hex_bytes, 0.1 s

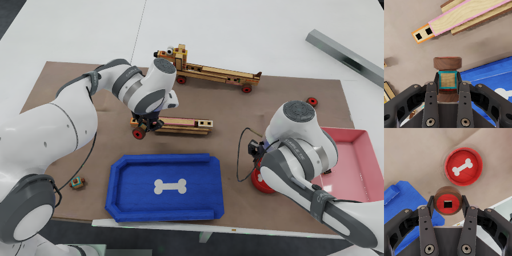R 262 796 331, 3 100 5, 80 1 -60, 51. L -177 838 500, -32 95 -5, 84 26 -47, 31. Camera 975, 2 86 51, 100 -2 0

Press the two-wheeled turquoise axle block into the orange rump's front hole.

78B7737FF8037F37C9DDC83F7B97FD7CD8537A1FFE
